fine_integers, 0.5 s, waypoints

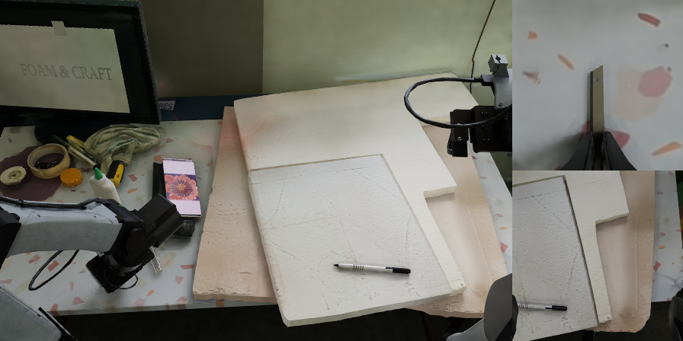R 280 -348 301, 46 2 -89, 2 -100 -2, 98. L 206 264 14, 31 38 -87, 77 -64 -1, 8. Camera -266 -30 844, 66 4 -75, 5 -100 0
28014,-34775,30065,-30298,-202,-7441,9820,20587,26360,1414,-25708,-12032,-6736,798

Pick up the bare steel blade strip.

28017,-34773,30072,-30296,-203,-7447,9820,20440,25345,6515,-26260,-11049,-7381,0
